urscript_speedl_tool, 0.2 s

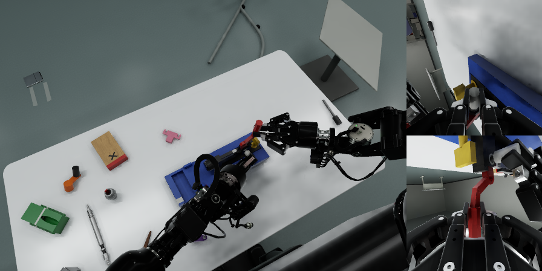R 162 714 370, -94 26 22, -25 -8 -97, 19. L 144 786 313, 50 55 67, -52 81 -27, 16. Camera 847, 0 89 45, 100 0 0

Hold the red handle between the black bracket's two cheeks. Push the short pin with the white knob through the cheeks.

speedl(in_tool([-0.003, -0.002, 0.002, 0.00, 0.00, 0.00]), a=5) # right
rq_move(255) # right
speedl(in_tool([-0.015, 0.000, 0.005, 0.00, 0.00, 0.00]), a=5) # left
rq_move(255) # left
